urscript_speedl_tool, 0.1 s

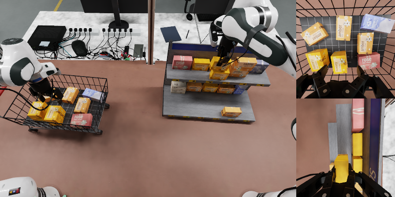R 367 632 630, -2 100 -1, 8 1 100, 34. L -493 749 452, -1 99 -13, 99 -1 -15, 89. Camera 1011, 0 84 54, 100 0 0

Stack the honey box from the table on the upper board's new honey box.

speedl(in_tool([0.000, 0.000, 0.000, -0.02, 0.01, 0.00]), a=5) # right
rq_move(255) # right
speedl(in_tool([-0.002, -0.030, 0.006, 0.03, -0.04, -0.17]), a=5) # left
rq_move(0) # left
